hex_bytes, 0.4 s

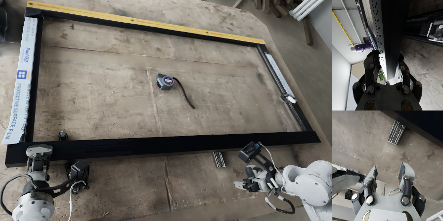R 500 653 226, -21 94 27, 79 0 61, 62. L -124 697 246, -19 41 89, 8 91 -41, 44. Camera 731, 28 79 54, 94 -33 0

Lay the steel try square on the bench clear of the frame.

8008008008008008007BB8056B577C7CE8087EAFFF
